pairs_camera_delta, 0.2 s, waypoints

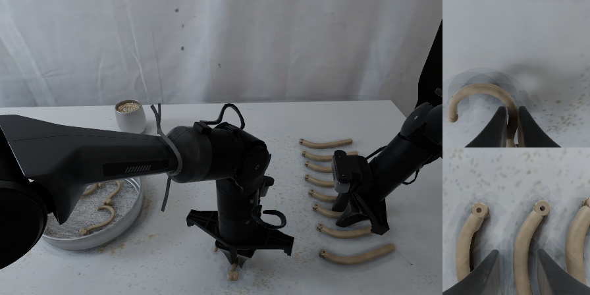R 233 129 580, -35 71 61, 7 -63 77, 31. L 29 183 501, 4 79 61, 93 19 -31, 8. Camera 485, -1 -77 -64

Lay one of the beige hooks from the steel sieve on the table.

R: position x=+1 y=+3 z=+2 rotation rx=+0.2 ry=+0.4 rz=-0.3 grip=-31 | L: position x=+1 y=+6 z=+5 rotation rx=-0.7 ry=-0.3 rz=-0.9 grip=-8
